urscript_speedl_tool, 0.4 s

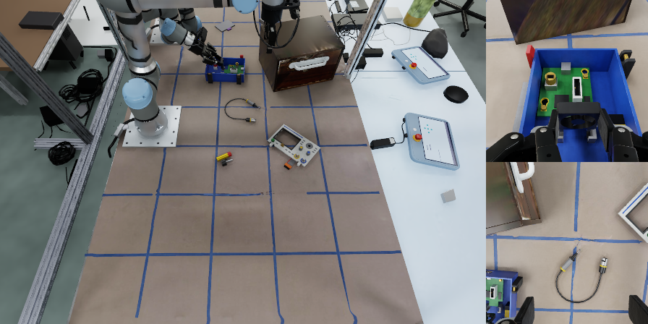R 97 663 905, -3 100 -2, 5 -2 -100, 88. L -128 924 1139, 79 62 -5, -5 -1 -100, 42. Camera 1006, 0 87 49, 100 0 0

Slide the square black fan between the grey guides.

speedl(in_tool([0.000, 0.000, 0.000, 0.00, 0.00, 0.00]), a=5) # right
rq_move(0) # right
speedl(in_tool([-0.019, 0.000, 0.015, 0.00, 0.00, 0.00]), a=5) # left
rq_move(253) # left
